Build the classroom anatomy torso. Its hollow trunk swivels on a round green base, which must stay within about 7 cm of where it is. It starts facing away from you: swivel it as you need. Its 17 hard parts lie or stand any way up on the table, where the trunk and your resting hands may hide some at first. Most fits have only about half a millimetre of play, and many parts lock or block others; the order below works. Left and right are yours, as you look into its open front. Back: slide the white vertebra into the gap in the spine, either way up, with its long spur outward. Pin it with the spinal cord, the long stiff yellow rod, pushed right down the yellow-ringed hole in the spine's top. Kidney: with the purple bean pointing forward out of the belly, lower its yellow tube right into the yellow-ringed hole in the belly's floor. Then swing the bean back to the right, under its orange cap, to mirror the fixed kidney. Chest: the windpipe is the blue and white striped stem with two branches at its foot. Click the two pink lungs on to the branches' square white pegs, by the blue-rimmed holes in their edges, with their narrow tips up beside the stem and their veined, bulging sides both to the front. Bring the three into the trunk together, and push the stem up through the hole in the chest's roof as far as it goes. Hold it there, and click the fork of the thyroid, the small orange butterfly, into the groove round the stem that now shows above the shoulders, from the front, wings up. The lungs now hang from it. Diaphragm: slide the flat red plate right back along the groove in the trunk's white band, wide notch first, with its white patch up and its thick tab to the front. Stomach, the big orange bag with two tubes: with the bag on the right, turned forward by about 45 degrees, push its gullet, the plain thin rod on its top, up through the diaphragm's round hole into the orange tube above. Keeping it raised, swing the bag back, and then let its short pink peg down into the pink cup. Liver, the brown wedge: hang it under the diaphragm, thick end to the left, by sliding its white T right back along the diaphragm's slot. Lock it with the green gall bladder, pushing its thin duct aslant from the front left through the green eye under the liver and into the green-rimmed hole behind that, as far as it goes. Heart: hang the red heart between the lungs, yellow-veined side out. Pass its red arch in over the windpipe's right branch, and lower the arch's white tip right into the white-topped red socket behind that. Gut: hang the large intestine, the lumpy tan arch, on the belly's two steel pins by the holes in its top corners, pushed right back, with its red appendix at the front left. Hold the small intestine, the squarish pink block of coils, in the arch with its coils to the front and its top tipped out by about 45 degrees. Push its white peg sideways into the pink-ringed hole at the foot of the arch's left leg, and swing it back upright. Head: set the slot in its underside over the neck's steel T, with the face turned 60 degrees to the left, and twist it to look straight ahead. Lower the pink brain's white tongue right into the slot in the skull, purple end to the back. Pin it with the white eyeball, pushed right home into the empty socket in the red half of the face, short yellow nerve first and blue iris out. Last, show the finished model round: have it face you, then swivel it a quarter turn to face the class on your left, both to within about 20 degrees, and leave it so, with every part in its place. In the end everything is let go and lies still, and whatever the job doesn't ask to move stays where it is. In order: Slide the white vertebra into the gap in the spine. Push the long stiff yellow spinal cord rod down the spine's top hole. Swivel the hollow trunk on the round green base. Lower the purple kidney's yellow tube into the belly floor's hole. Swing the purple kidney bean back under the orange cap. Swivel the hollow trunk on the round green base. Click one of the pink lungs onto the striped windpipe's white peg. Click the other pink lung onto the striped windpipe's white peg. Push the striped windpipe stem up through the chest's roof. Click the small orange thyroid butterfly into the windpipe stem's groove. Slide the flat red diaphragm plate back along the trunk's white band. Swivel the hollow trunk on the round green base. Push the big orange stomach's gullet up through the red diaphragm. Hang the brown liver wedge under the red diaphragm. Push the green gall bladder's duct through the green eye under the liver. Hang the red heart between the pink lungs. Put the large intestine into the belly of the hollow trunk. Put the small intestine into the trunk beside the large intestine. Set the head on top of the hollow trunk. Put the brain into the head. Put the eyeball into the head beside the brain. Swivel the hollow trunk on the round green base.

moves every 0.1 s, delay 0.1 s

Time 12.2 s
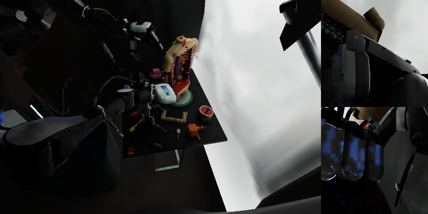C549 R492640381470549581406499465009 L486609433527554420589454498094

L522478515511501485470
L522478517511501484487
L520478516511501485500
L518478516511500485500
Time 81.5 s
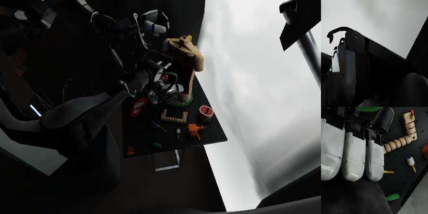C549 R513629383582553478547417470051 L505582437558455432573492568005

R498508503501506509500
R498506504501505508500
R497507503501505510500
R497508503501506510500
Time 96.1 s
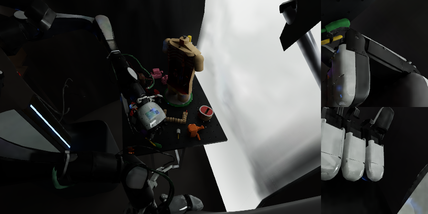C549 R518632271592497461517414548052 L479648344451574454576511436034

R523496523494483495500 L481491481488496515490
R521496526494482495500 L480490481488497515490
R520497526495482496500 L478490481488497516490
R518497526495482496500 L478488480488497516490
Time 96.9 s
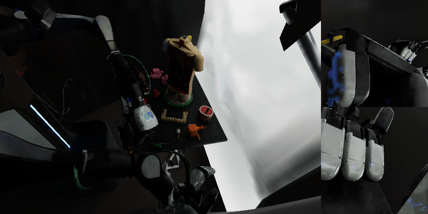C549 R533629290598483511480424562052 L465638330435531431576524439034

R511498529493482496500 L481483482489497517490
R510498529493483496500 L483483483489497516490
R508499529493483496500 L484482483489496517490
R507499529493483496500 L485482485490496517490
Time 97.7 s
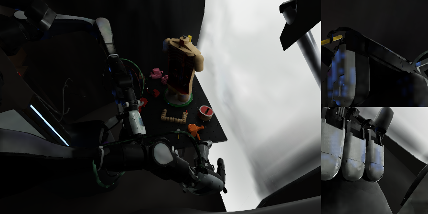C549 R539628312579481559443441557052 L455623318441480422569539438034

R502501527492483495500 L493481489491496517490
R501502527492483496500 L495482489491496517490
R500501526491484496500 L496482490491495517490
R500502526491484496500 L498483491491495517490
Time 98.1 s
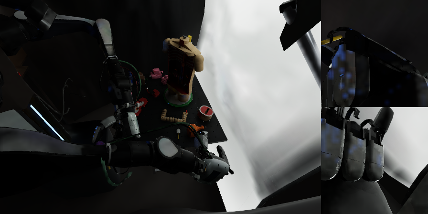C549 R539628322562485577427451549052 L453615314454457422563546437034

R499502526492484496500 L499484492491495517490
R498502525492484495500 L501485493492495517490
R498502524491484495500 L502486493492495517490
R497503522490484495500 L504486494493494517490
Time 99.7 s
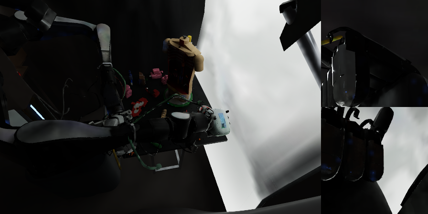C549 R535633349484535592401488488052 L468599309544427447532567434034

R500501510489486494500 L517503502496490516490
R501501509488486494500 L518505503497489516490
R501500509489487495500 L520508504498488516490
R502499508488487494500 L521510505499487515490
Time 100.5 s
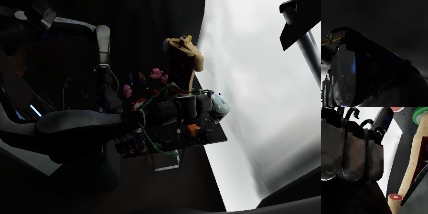C549 R536633353463568564411494455052 L485605314584452473524576440034

R506495504487488494500 L525513517504484511490
R507493503487488494500 L525513521505484510490
R508491503487488493500 L526514524505483509490
R505494503492493496500 L516509515503489506490
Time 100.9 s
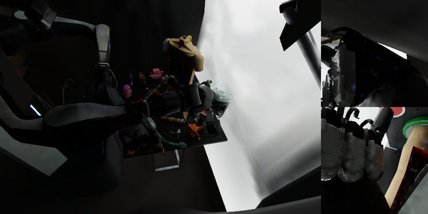C549 R539631354461582543419492442052 L494610321594466490525583449034

R501497503498498499500 L515508516504490505490
L518509521504487506490
L515506517503490505490
L516506520504489505490
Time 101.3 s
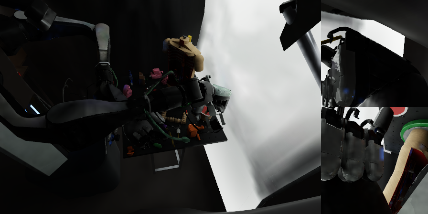C549 R540630355461584538421491439052 L501614328596474504525587457034

L518508526505486506490
L514506521504489504490
L514506523504489504490
L515507528505486506490
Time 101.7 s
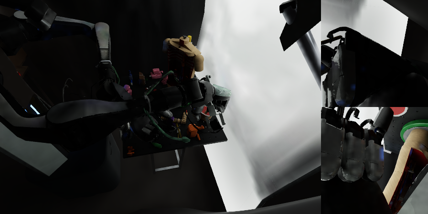C549 R540630355461584538421491439052 L507616337596479517525591466034

L512505524504489505490
L512504526504488504490
L512505531504486505490
L510504525504489505490
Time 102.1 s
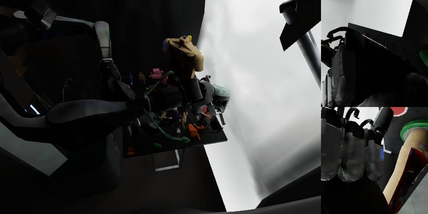C549 R540630355461584538421491439052 L511618346594485532524594475034

L509503526504488505490
L509503532505486506490
L507502526504489504490
L505501525503489504490
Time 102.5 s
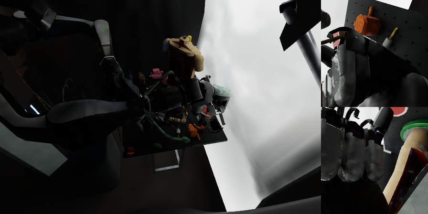C549 R540630355461584538421491439052 L514619357588489546521597484034

L504502526503489505490
L504501526504489505490
L503500516503493503490
L502500513502494502490
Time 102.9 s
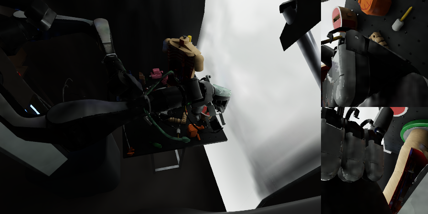C549 R540630355461584538421491439052 L516620366582491557517598491034

L501501512501494502490
L500501512501494503490
L500501511501495502490
L500500509501496502490
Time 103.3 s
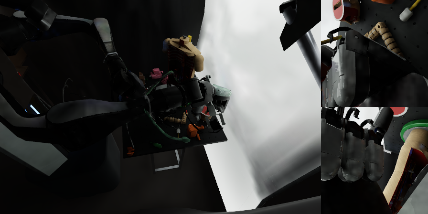C549 R540630355461584538421491439052 L516620371577493563514599494034

L500501509501496502490
L501500509501496502490
L501500509501496501490
L500500507501497501490
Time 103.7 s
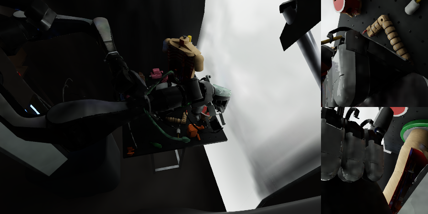C549 R540630355461584538421491439052 L517620374574494567512599496034

L500501503
hold
hold
hold
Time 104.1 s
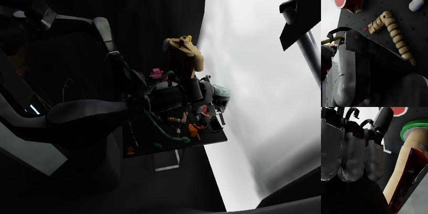C549 R540630355461584538421491439052 L517620375573494568512599496034

L499501515501493503490
L499501530502486506490
L500499525502489505490
L501499527502488504490
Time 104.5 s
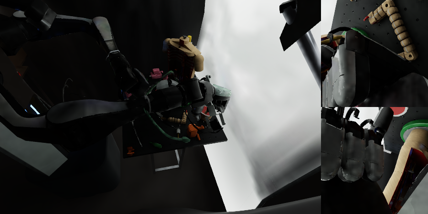C549 R540630355461584538421491439052 L516621380567496575507600499034

L501501532501485505490
L501502525500488504490
L501501523499489502490
L501502522499489502490
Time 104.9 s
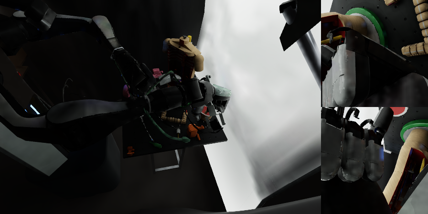C549 R540630355461584538421491439052 L516621391553499585502600500034

L501502521499490503490
L501501518499492502490
L504501513499496501490
L507502509
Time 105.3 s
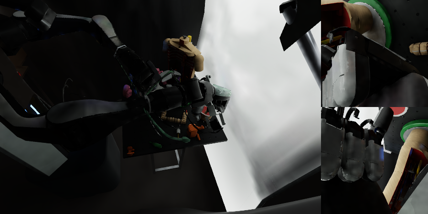C549 R540630355461584538421491439052 L517621397544501590499600499034

L507502509
L506502508
L504502505
L503502504
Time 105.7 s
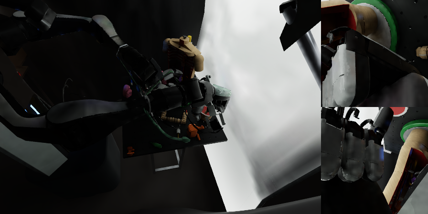C549 R540630355461584538421491439052 L519622399543502590499600498034

L503502504
L503501504
L503501504
L503502504
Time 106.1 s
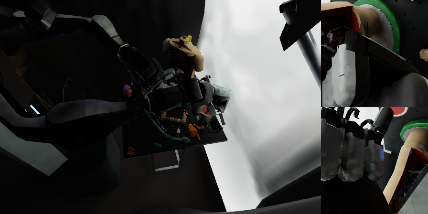C549 R540630355461584538421491439052 L520622400543502590499600498034

L503502504
L502501502
hold
hold
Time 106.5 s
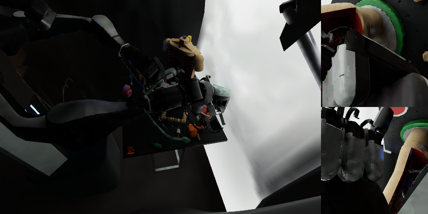C549 R540630355461584538421491439052 L521622402543502590499600498034

hold
L500502501
L501501502
L502500503500501501490
L502500503499502501490
L502499504499502501490
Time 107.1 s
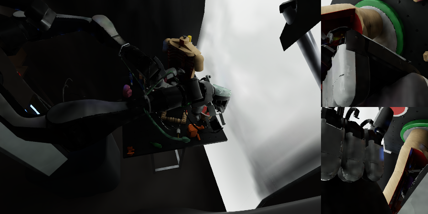C549 R540630355461584538421491439052 L522622402544503590498600498034

L502501504
L501503502
L500504500
L500504500
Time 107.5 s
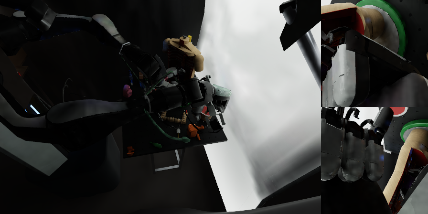C549 R540630355461584538421491439052 L522623403545503589498600497034

L500505499
L500505500
L499504499
L499502499
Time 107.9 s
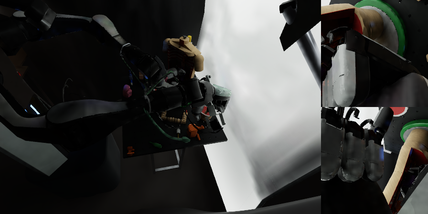C549 R540630355461584538421491439052 L522624403545503589498600497034

L499502499
L499502499
L499503500
L499503500
L500502500
L500502500
L499502499
L499502499
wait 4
L499500500
L499498500
L498499500
L497501500
L498502500
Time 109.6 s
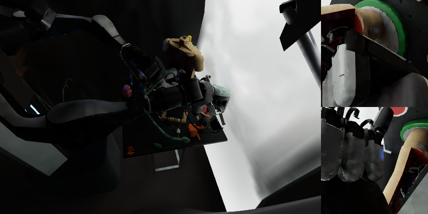C549 R540630355461584538421491439052 L522624403545503589499600498034

L499503500
L499505500
L499506500
L499507499
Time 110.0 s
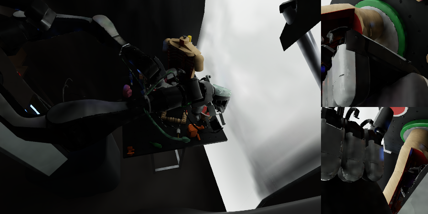C549 R540630355461584538421491439052 L522624403545502589499600498034

L499508500
L498508500
L498508500
L499508500
L499508500
L498508500
L498508500
L498507500
L498507499
L499507500
L499507499
L498507499
L498507500
L498507500
L498504500
L499499500
L499496500
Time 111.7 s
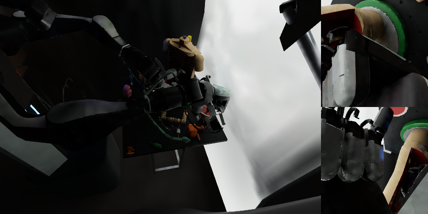C549 R540630355461584538421491439052 L522624403545501589500600499034

L498494500
L498494500
L499495500
L501494500
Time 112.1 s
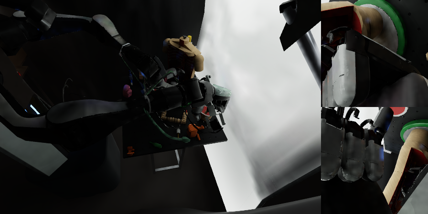C549 R540630355461584538421491439052 L522624403545503589498600497034

L501494500
L501494500
L501494499
L501494499
L501496500
L501497500
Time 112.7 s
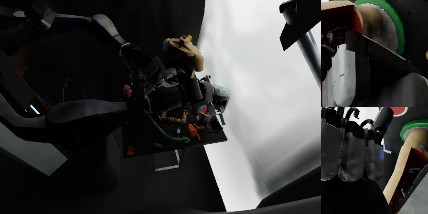C549 R540630355461584538421491439052 L522624403545504589497600497034

L501498500
L501498500
L501498500
L501498501
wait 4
L500501500
L501503500
L501504500
L500503500
L500503500
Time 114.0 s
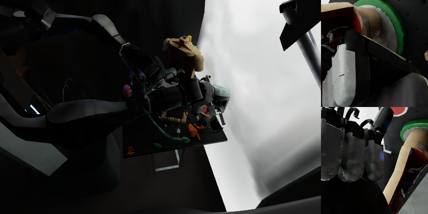C549 R540630355461584538421491439052 L522623403545504589498600497034

L500504500
L500504500
L500505501
L500506501
L500506501
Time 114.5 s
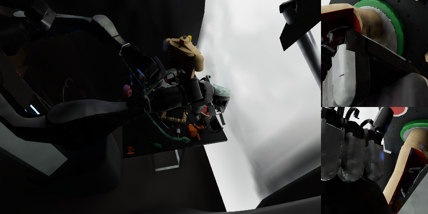C549 R540630355461584538421491439052 L522624403545503589498600497034

L499506500
L499506500
L499506500
L498506500
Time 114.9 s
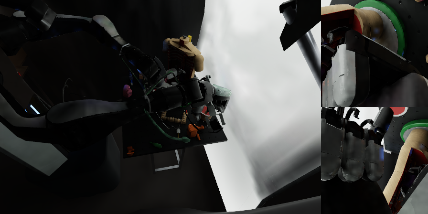C549 R540630355461584538421491439052 L522624403545503589499600498034

L498506500
L498505501
L498505501
L499505500
L499505500
L498504500
L499504500
L499504500
L499504499
L499504500
L499504500
L499504500
L499504500
L499504500
L499504500
L498501500
L498498500
L497496499
L496494499
L497495499
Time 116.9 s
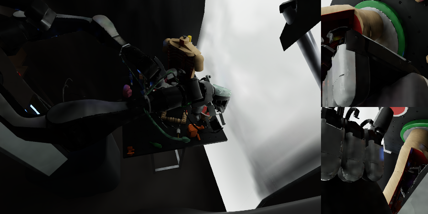C549 R540630355461584538421491439052 L522624403545502589499600498034

L498496499
L499498499
L499499500
L499500500
L498502499
L498503499
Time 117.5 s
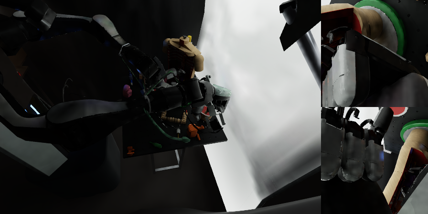C549 R540630355461584538421491439052 L522624403545503589499600498034

L498504499
L498505499
L499507499
L499506499
